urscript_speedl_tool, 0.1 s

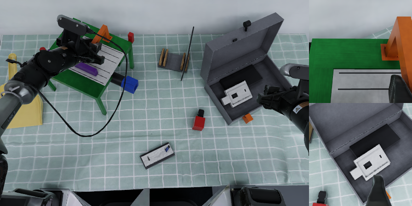R 325 546 253, 9 72 69, 99 -1 -12, 53. L -163 633 442, 35 60 72, 90 0 -44, 25. Camera 847, 3 93 37, 100 -3 0

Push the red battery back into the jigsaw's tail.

speedl(in_tool([-0.102, -0.117, 0.194, 0.05, -0.47, 0.31]), a=5) # right
rq_move(118) # right
speedl(in_tool([0.026, 0.007, -0.130, 0.00, 0.00, 0.00]), a=5) # left
rq_move(190) # left
